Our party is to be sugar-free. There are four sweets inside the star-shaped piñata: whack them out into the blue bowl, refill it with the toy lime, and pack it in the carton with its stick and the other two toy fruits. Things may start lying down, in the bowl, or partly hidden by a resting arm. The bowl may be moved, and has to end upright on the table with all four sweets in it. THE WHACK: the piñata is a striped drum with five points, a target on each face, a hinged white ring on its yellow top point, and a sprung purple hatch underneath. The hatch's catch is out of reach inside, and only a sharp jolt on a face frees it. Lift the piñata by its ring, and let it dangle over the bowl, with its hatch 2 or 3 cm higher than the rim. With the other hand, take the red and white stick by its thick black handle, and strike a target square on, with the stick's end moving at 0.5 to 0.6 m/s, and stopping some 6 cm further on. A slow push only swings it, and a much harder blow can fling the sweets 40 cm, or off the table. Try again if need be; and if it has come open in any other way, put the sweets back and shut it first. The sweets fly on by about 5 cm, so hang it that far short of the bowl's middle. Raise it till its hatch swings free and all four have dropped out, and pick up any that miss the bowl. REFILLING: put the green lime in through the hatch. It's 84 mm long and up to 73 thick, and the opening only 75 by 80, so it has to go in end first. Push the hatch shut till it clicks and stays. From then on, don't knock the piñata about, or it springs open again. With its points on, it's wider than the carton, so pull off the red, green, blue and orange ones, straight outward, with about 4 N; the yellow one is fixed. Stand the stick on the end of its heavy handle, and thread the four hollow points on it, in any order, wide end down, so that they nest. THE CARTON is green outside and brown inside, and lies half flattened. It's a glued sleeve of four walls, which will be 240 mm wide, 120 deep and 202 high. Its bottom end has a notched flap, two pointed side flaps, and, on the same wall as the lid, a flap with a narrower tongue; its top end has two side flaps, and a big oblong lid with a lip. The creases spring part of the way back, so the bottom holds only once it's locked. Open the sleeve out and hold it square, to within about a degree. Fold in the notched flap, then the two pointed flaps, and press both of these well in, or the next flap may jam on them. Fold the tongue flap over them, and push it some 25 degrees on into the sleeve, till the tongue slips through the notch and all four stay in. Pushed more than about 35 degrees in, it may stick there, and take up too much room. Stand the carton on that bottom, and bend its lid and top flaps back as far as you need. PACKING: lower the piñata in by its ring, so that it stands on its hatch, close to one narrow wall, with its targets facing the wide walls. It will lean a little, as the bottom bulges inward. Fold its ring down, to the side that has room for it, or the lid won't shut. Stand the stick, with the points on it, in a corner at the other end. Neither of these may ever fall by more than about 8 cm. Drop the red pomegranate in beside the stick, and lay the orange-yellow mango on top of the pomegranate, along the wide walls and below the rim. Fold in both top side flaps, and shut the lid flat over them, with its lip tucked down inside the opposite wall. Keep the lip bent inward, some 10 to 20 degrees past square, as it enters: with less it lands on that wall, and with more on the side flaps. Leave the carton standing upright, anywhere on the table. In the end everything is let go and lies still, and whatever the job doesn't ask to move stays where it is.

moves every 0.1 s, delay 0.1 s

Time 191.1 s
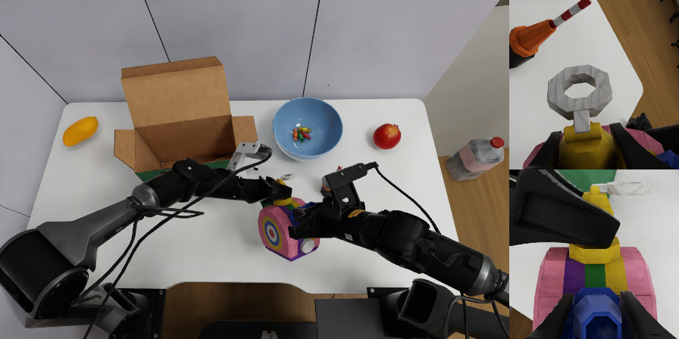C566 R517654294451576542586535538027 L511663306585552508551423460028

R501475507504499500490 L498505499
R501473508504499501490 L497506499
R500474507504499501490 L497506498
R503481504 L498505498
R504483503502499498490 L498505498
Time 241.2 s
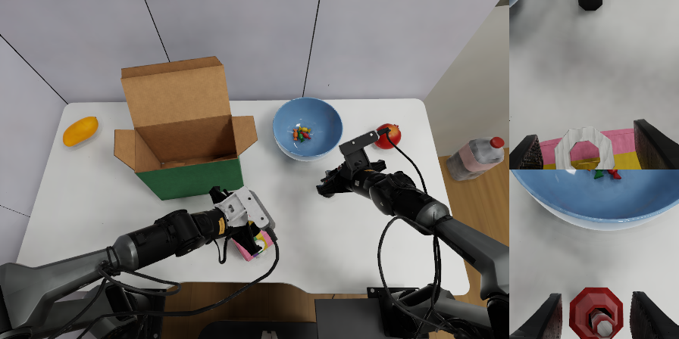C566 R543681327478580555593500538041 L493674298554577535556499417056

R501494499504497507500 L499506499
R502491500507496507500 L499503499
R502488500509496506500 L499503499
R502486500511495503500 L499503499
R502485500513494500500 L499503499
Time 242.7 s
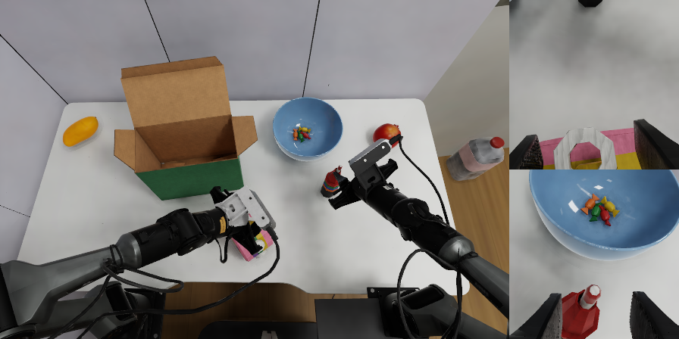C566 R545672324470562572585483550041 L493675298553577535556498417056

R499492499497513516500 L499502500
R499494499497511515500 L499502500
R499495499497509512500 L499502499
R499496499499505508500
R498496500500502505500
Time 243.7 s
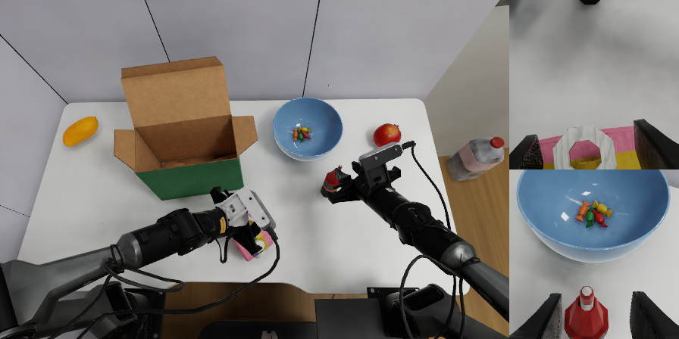C566 R546671324472561574594500535041 L493676298553578534556498417056

R498496499
R498496500
R498496500
R498496500
R498496500
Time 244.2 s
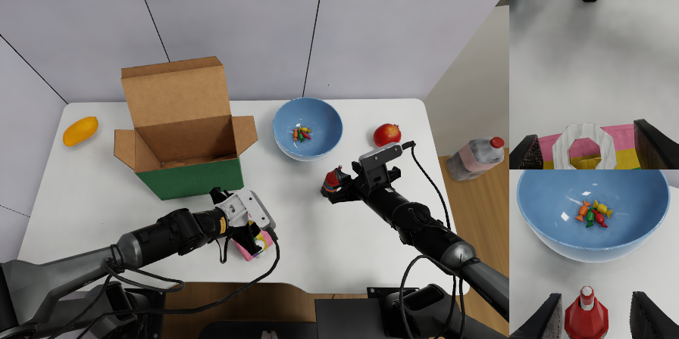C566 R546671324472561574594500535041 L493676298552578534556498417056

R498496500
R498496500 L501499501500500500460
R498497500 L501499501500500500460
R498498500 L500500500500500500460
R499498500 L500500500500500500470
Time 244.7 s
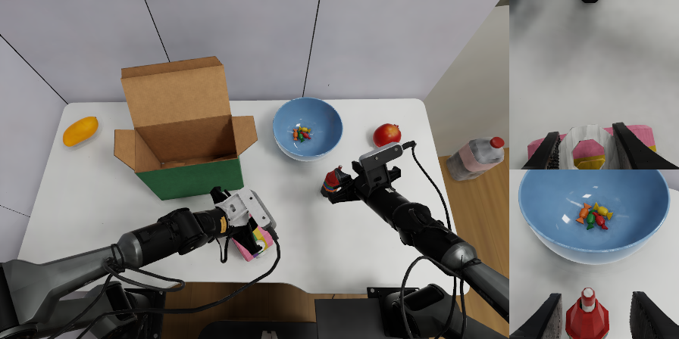C566 R546670324471560575593500536041 L493676298552578534556498417031

L500500500500500500470
L500500500500500500470
hold
hold
L500496500
L500492500
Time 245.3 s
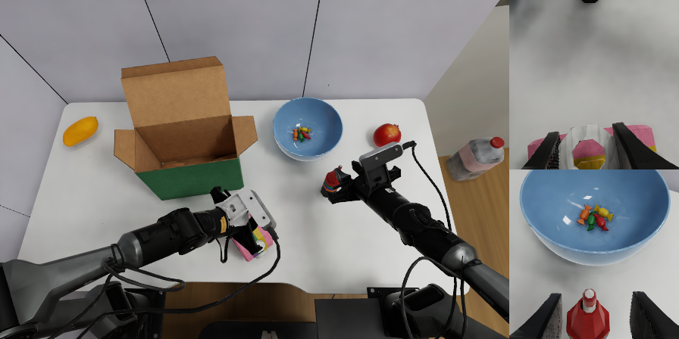C566 R546670324471560575593500536041 L493676298552578534556498417031

L499482498
L498471497502501498490
L494462490504501495490
L490459482505502494490
L486458476506502492490
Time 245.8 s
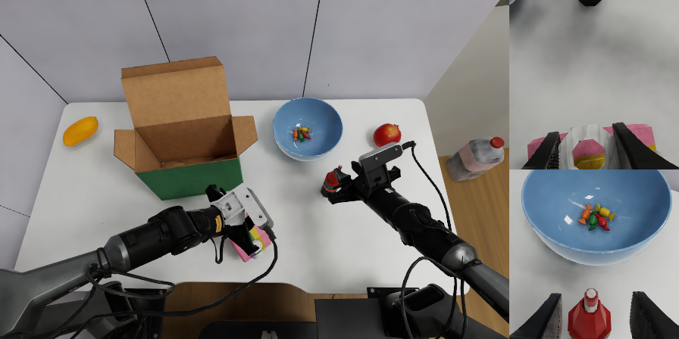C566 R545670324471560575593500536041 L491670297552579534556498417031

L481459475507502491490
L477459480507500490490
L475460486507498489490
L474459496507494489490
L473458503507492489490
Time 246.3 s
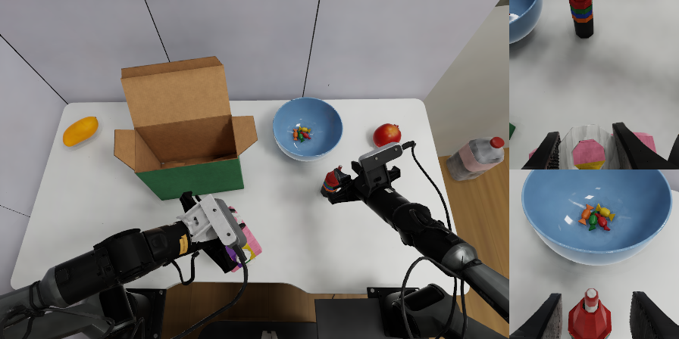C566 R545670324471560575593500536041 L483651288562567540556497417031

L473458511507489490490
L474455516507487490490
L474453522507484490490
L474453524506483491490
L473455526506482492490
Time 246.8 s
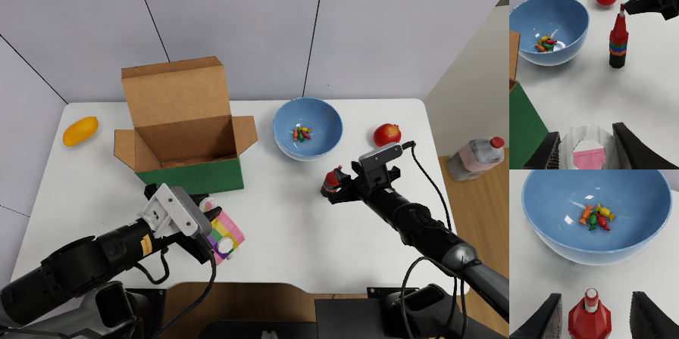C566 R545670324471560575593500536041 L473636293561557555569496428031

L472456528505481493490
L472459531504480494490
L472462533504479495490
L473468535503480497490
L474475537501480498490
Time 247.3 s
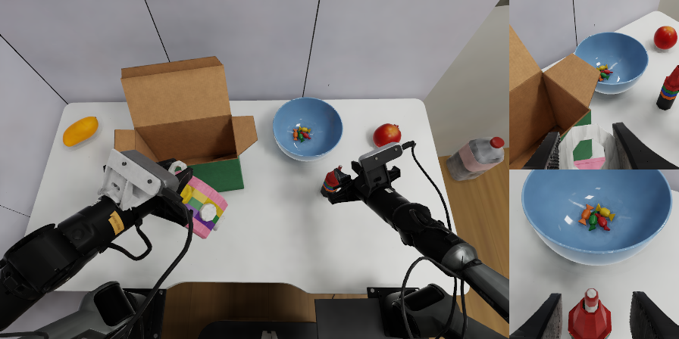C566 R545670324471560575593500536041 L462619305548549573585492449031

L481483528501485499490
L483487529499485500490
L482490533498483501490
L483491529499485501490
L483495531498485502490
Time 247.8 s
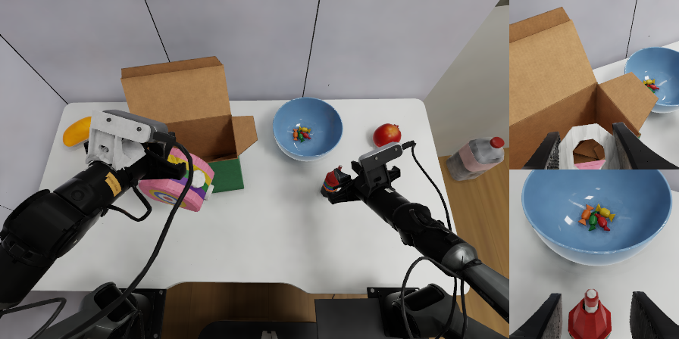C566 R545670324471560575593500536041 L455615318530552580595492470031

L482498535497484502490
L484497530499487502490
L484499532498486502490
L484500532498486503490
L485500529498487502490
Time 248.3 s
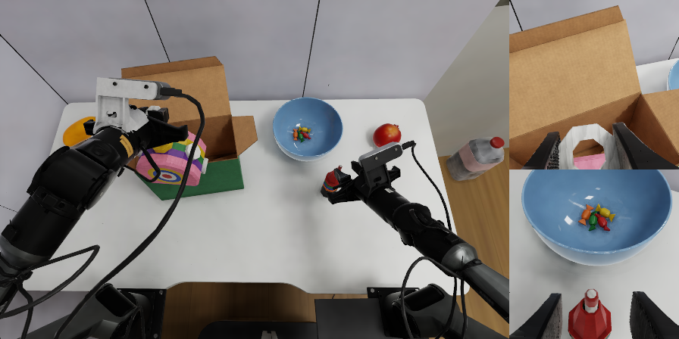C566 R545670324471560575593500536041 L450617331512559580599494490031

L486500526499489502490
L488498523500490502490
L489497520501491502490
L490497517501493501490
L490496514501494501490
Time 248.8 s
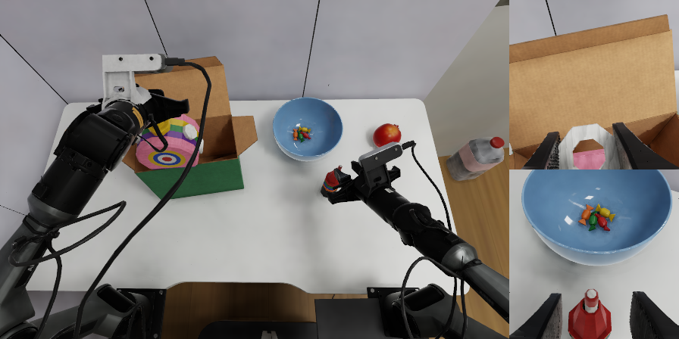C566 R545670324471560575593500536041 L446620341499563578600497504031

L492495511501495501490
L493495509502496501490
L493495509502496501490
L493495509502496501490
L493495510502495501490
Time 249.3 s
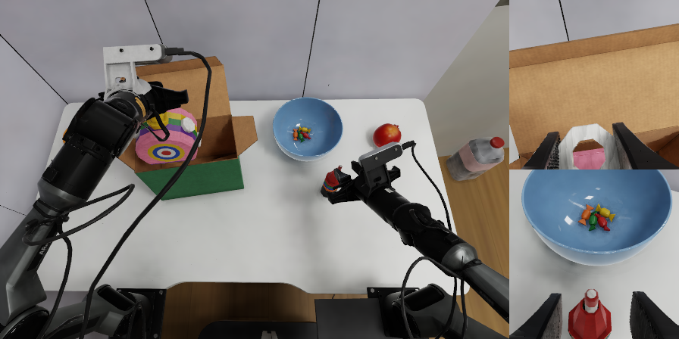C566 R545670324471560575593500536041 L444621345494564576600498509031

L494495507502496501490
L495494504502498500490
L495493502
L496493502
L498493501
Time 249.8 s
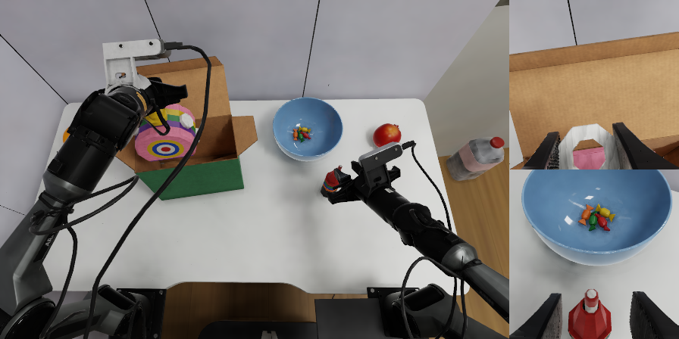C566 R545670324471560575593500536041 L443621346491565576599499512031

L499494501
L499494501
L499494501
L499494501
L499494501
L499495501
L499495500
L499496500
L499496500
L499496500
L499496500
L499496500
L499496500
L499496500
L499497501
L499497501
L499497501
L500498500
L500498500
L500498500
hold
hold
L500498500
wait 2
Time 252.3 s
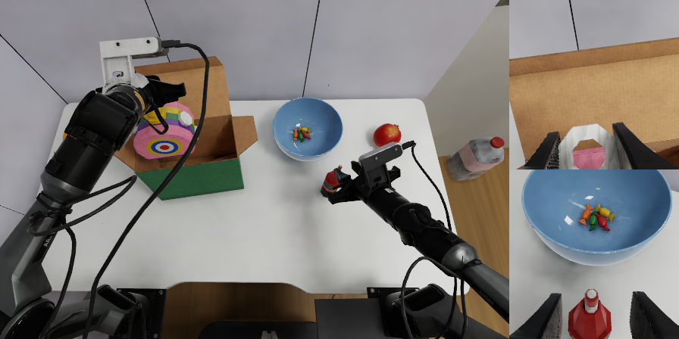C566 R545670324471560575593500536041 L442620347491564577599498513031

hold
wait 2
L500505500
L499509500499500500490
L499520500497500500490
L498530500495499500490
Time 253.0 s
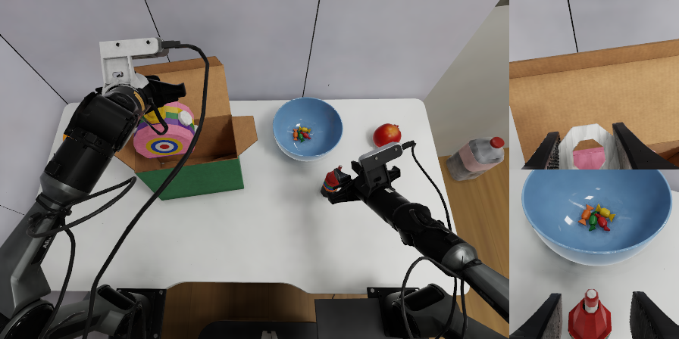C566 R545670324471560575593500536041 L442620347492563577599499512031

L498537500494499499490
L498540500493499499490
L498540499493499498490
L499541499493499498490
L500542499493499497490
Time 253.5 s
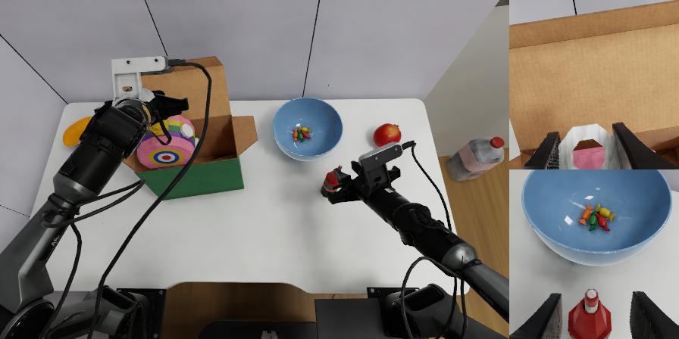C566 R545670324471560575593500536041 L441632347491567573599500512031

L500543499492500497490
L500545499491499497490
L500546499491499497490
L499546498490499498490
L499545498490499498490
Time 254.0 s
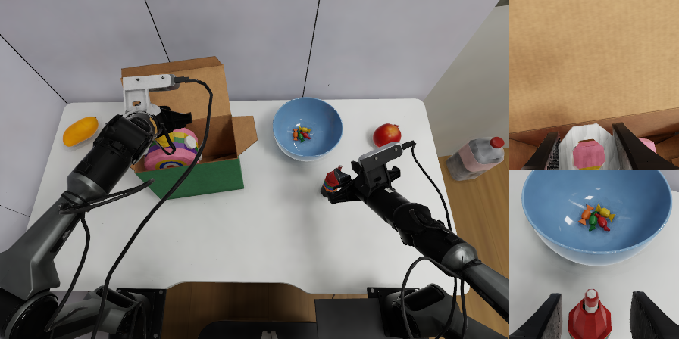C566 R545670324471560575593500536041 L440647347492573568599500512031

L498544498490499498490
L499543497490499498490
L499533497492500498490
L500530497493500498490
L500527497494500498490
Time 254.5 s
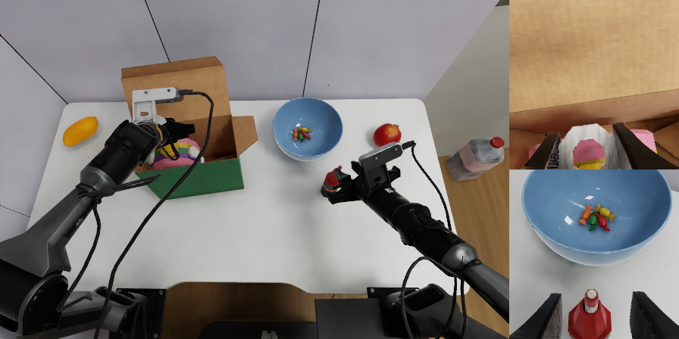C566 R545670324471560575593500536041 L439660347493579561599499512031

L500527496494499499490
L500526496494499499490
L500523496495499499490
L499520496496499499490
L499519496496498499490
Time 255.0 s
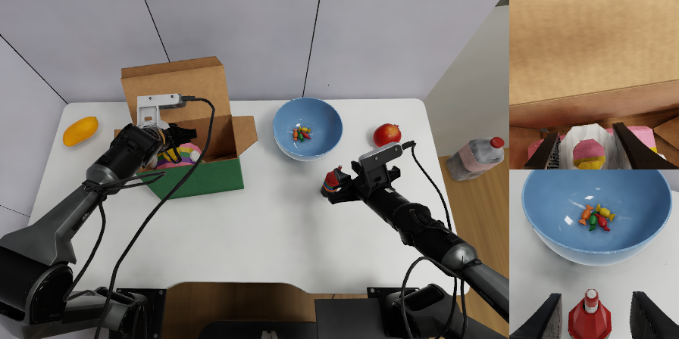C566 R545670324471560575593500536041 L439666347494581558599499511031

L499518496496498499490
L499517496497498499490
L499515496497498500490
L498515497497498500490
L498513497497499500490
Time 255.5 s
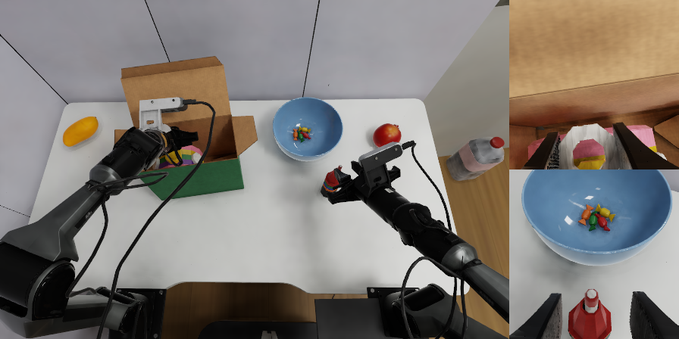C566 R545670324471560575593500536041 L439669346495581558599498512031

L499511496497499500490
L499510496497499500490
L498510496497499500490
L498510496497499500490
L499510496497499500490
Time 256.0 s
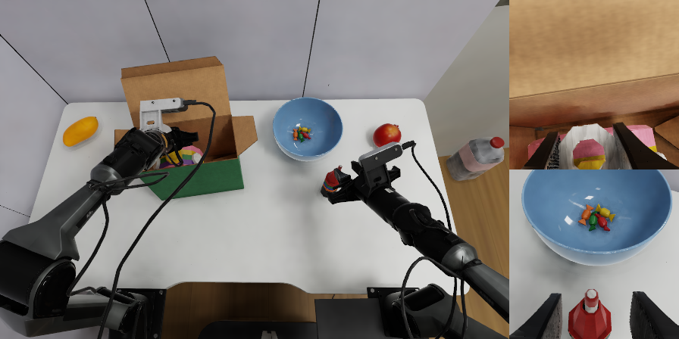C566 R545670324471560575593500536041 L439670347495581558599498512031

L498509496497499500490
L498509496497499500490
L499510496497499500490
L499510496497499500490
L499510495497499500490
L499510495497499500490
L499509496497499500490
L499509496497499500490
L499508496497499500490
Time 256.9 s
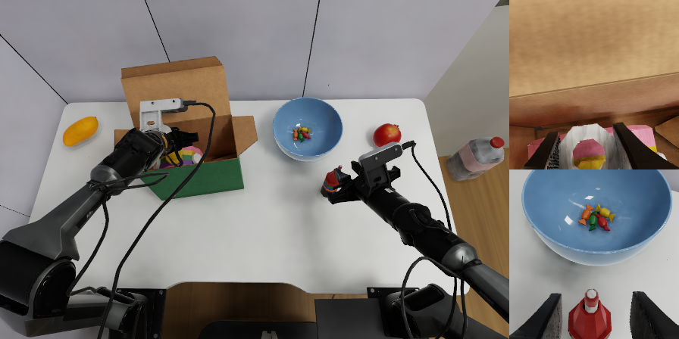C566 R545670324471560575593500536041 L439670347495581558599498512031

L499508496497499500490
L499509496497499500490
L499508496497499500490
L499508496497499500490
L499508496497499500490
L499508496497499500490
L499508496497499500490
L499508496497499500490
L499507497
L499505497
L498505497
L498505497
L498505497
L499505497
L499505497
L499505497
L499505497
L499505497
L499504498
L499504498
R499502501 L499504498498499501516
R499503503500500499500 L499504498498499501516
R498505505500500497500 L499504498498499500513
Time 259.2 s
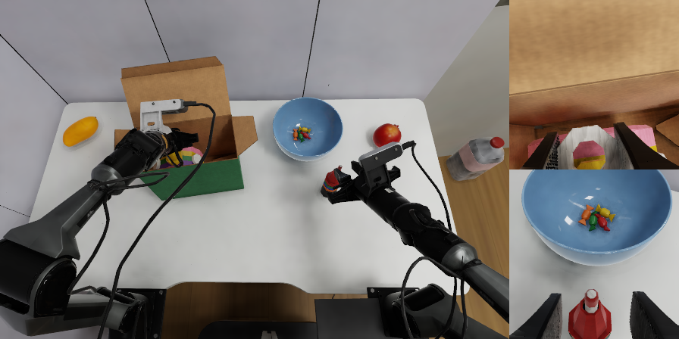C566 R545670324471559575593500536041 L439671346494582557599499512038

R498507508499500496500
R498507508501500499500 L501496499
R498504506501502500500 L501494498
R499503504503501503500 L500494499
R499505505502499502500 L501487493
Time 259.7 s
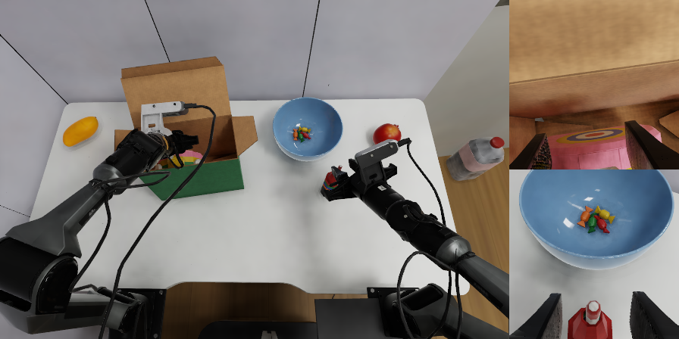C566 R544670326472559575593499536041 L438673345494583555599499513046

R499508506 L502480488
R499511504498499501500 L503474483
R501510503 L505474482
R501507503 L504478485
R501505502 L504481487
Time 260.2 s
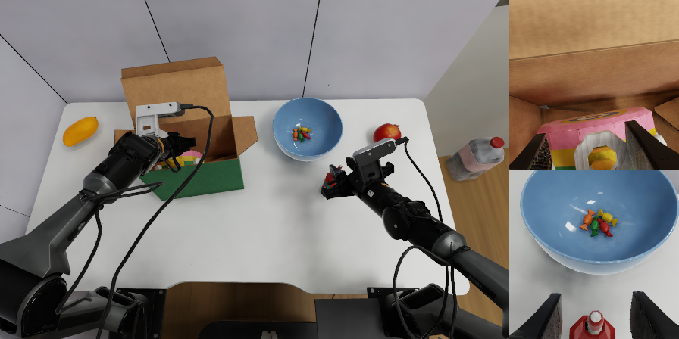C566 R543672327470559575593500537041 L438667340493583555599499514046

R501503502 L504483488
R501502502 L504484490
R501503502 L504485492
R501503502 L504486493
R501502502 L504488495
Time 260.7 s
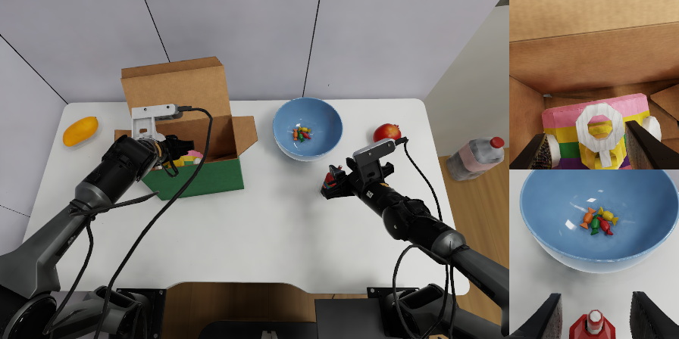C566 R543672327470560575593501537041 L439663336493584554599499514046

R501502502 L504488496
R501503502 L504487496
R501503502 L504486495
R501502502 L504488497
R501502502 L503489499
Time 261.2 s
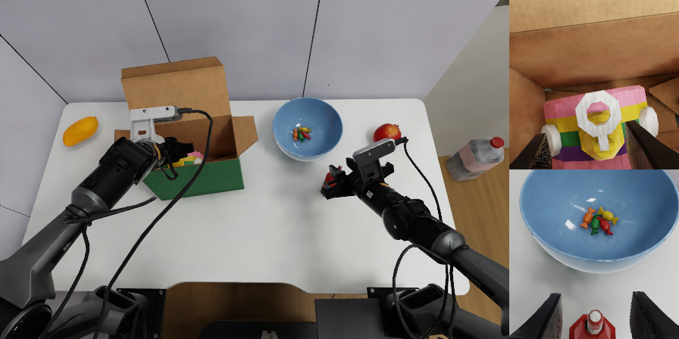C566 R543672327470560575593501537041 L439661333493584554599500514046

R501503502 L503490501
R501502502 L503491501
R501502502 L503491501
R501502502 L503490501
R501502502 L503491501
R501502502 L503491502
R501502502 L503491502
R501502502 L503491501
R501502501 L503491501
R501502501 L503491501
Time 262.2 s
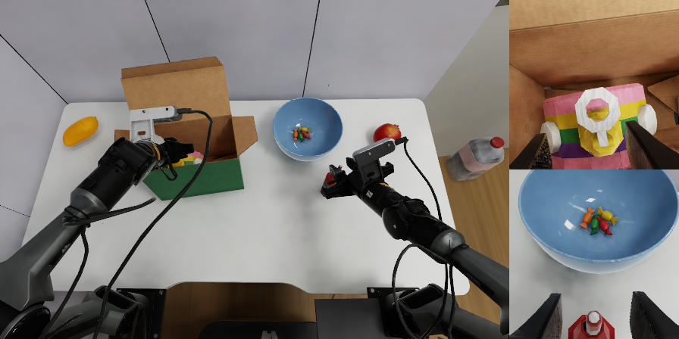C566 R543672328470560575593501536041 L439661333493584554599499514046

R501502501 L503491502
R501502501 L503491502
R501502501 L503492502
R501502501 L503492502
R501502501 L503492502
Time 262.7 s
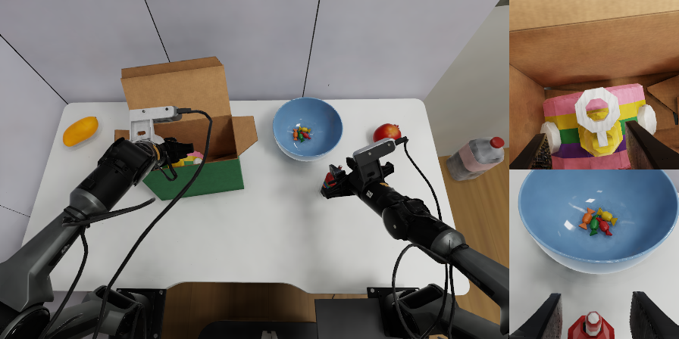C566 R543672328470559575593501536041 L439660333493584554599499514046

R501502501 L502493501
L502496501
R501502501
R500502501
hold
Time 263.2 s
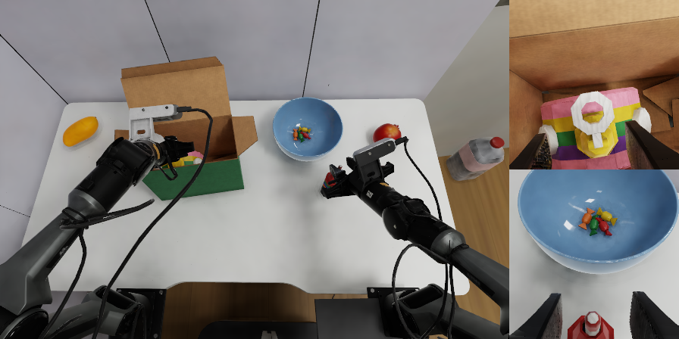C566 R544672328470559575593500536041 L440659333494583555599498513046

R500502501
R500502501500500500460
R500502501500500500460
R500502501500500500474
R500502501500500500492
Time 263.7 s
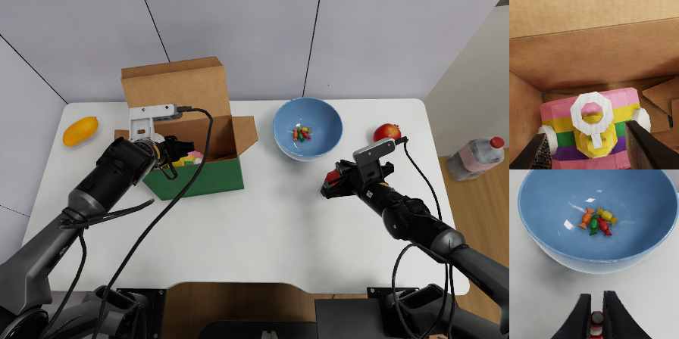C566 R543673328470560575593500537009 L440659333494583556599498513046

R501501501500500500492
R501502501500501500492
hold
hold
hold
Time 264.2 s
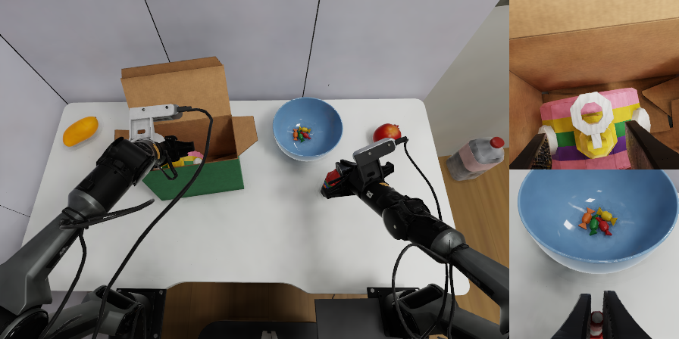C566 R544672328470560575593500536009 L440659333494583556599498513046

hold
hold
hold
hold
hold
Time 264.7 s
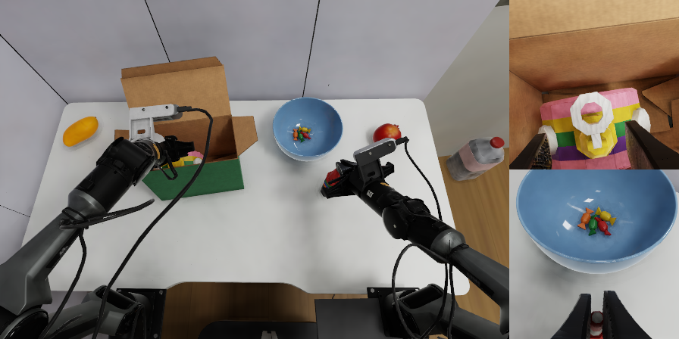C566 R544672328471559575593501536009 L440659333494583556599498513046

R500496500 L499495500500500501540
R500491500 L499491500500500501540
R497479497500498501492 L490482504501501501528
R494466495501497502492 L482474507503502502509
R486453490503494504492 L467468512505504503500
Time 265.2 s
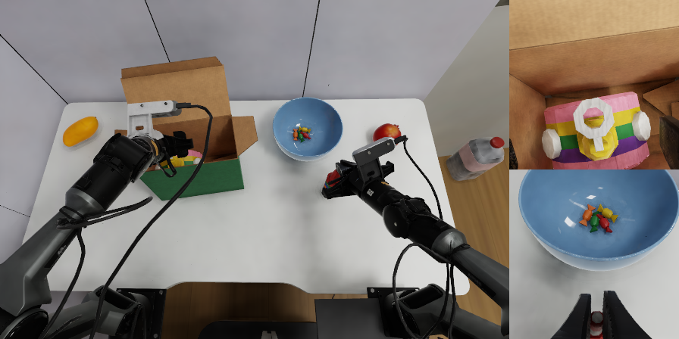C566 R543672327470562573593500538009 L439655334494582557599500512086

R479445488506492506492 L456466516506505505500
R477446487507492506492 L455470517506505506500
R478452487506492505492 L459474517506506507500
R481456487506493504492 L464477516507505506500
R480457488506493503492 L464481517506505507500
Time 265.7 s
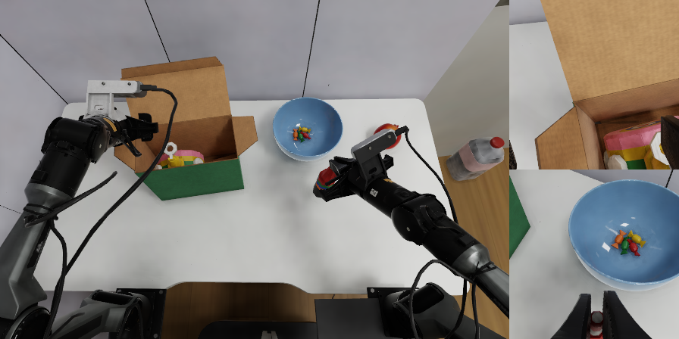C566 R535656322460558571588503548009 L422643341491578563600507506087

R479456489506493504492 L463485519505505507500
R480456491505493504492 L462488519504505508500
R479455492505493504492 L462498519501506508500
R477455493504493503492 L461505519499506508500
R477456494504494503492 L463509518498506508500
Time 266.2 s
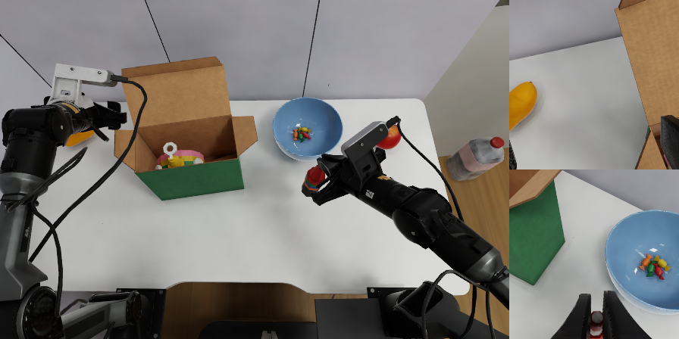C566 R526644318451555567582502558009 L406638347487574566598519498087

R476459497503495503492 L465516517497507507500
R475462499502495502492 L466521517497508507500
R475464500502495501492 L467524516496508506500
R475463501502496501492 L469527515496509506500
R475463502502497502492 L470529514495509506500
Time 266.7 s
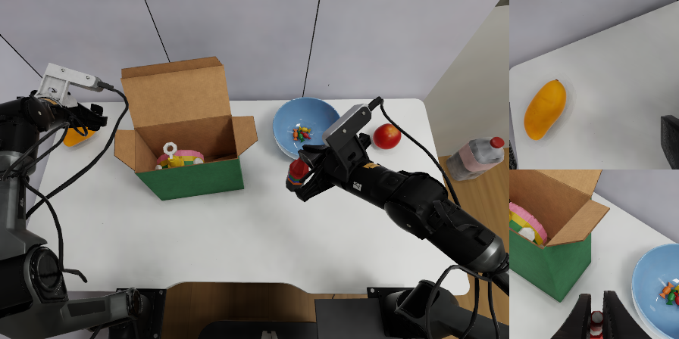C566 R515632317445555563576501565009 L392646353487577562595529485087

R475463503502498502492 L471530513496509506500
R475464504 L471531513496509505500
R474464505502499502492 L471532513496510505500
R475465505 L471532513497510505500
R474466507 L471533512497510505500
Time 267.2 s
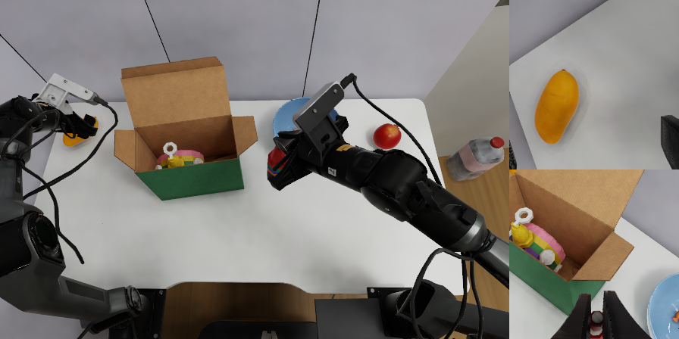C566 R503622318443556560573500569009 L381660358489581557588534468087

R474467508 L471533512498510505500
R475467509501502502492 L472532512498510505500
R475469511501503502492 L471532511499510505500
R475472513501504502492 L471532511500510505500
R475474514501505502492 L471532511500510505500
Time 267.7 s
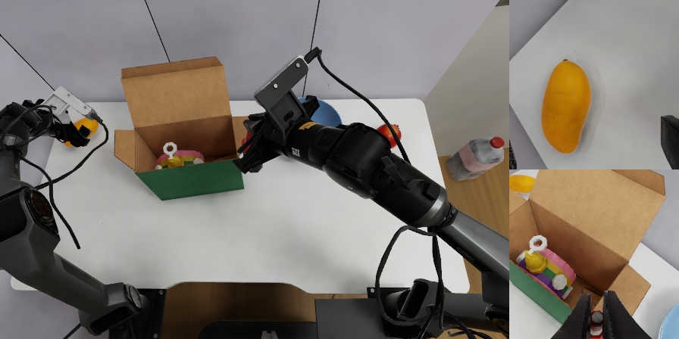C566 R491614322444557560573499569009 L371675362493584554579538452087

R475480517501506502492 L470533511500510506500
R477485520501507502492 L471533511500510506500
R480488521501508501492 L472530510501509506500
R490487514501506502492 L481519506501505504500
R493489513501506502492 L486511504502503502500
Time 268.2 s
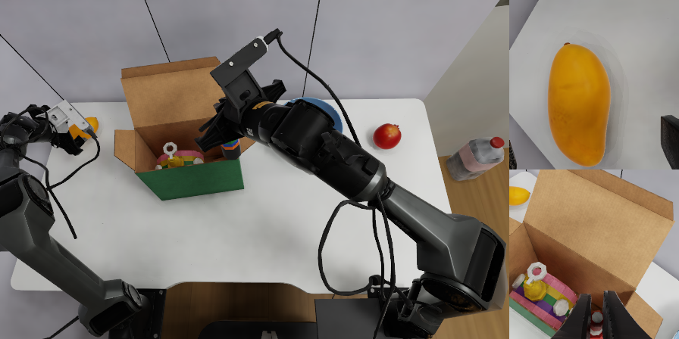C566 R478613330449559562577499564009 L361689366495584554566543439087

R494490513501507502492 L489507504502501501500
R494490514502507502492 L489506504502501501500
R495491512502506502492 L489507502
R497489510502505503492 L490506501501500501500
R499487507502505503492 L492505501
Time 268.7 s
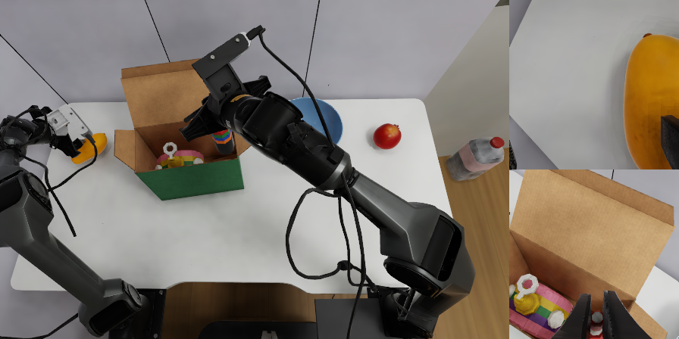C566 R474616336454561565581498559009 L358692367496584554562545436087

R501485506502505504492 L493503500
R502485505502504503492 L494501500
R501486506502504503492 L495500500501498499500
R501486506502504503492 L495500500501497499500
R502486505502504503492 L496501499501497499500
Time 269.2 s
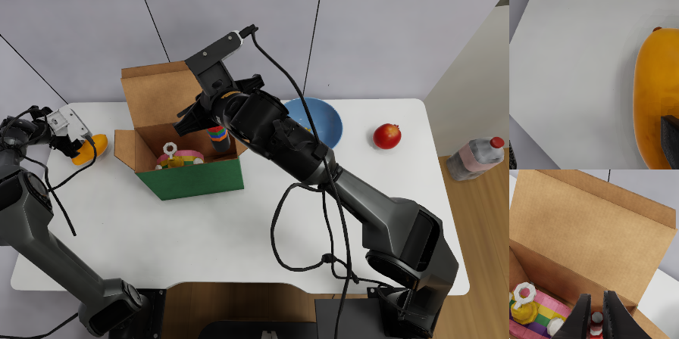C566 R471618338457562566582498557009 L357693368495584554560546435087

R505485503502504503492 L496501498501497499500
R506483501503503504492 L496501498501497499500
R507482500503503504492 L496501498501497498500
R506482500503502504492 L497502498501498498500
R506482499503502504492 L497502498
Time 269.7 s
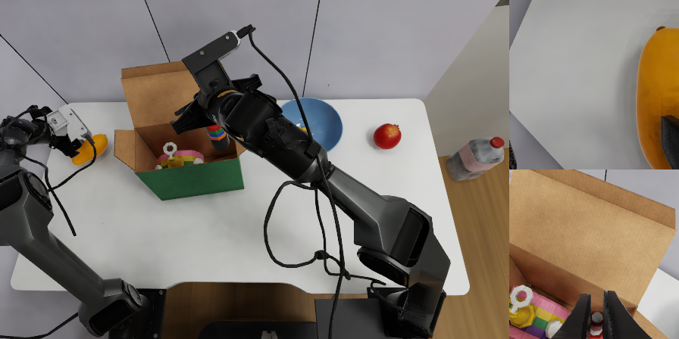C566 R471619340458562566584498555009 L357693368495583555560546435087

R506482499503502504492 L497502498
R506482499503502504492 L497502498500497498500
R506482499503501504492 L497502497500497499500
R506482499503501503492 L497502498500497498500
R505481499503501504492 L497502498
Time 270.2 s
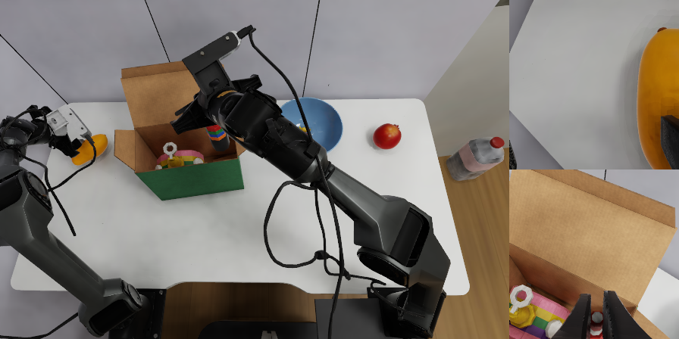C566 R471619340458563566584498555009 L357692368495583555561546436087

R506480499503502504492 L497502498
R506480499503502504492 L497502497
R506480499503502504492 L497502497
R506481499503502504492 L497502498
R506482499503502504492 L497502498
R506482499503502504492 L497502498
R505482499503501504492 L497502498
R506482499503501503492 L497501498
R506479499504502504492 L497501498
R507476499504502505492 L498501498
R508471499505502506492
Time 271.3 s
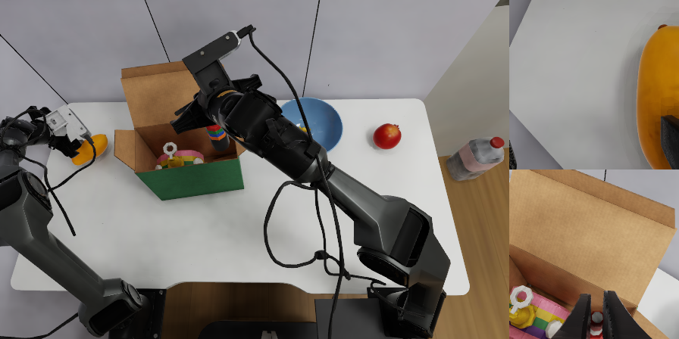C566 R471619340458562566584498555009 L356693368495583555562546436087

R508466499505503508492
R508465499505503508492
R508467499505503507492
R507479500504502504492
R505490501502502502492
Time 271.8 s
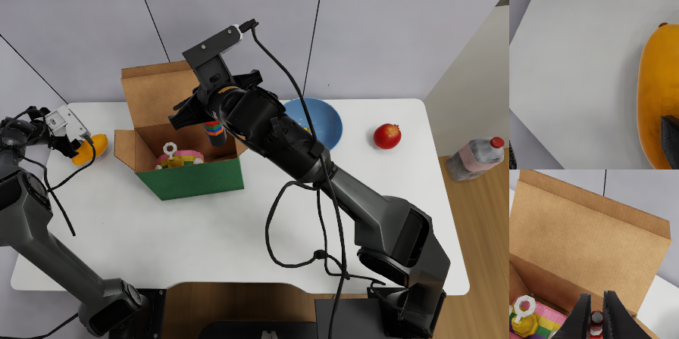C566 R471615340457559568584499554009 L356693368495583555562546436087

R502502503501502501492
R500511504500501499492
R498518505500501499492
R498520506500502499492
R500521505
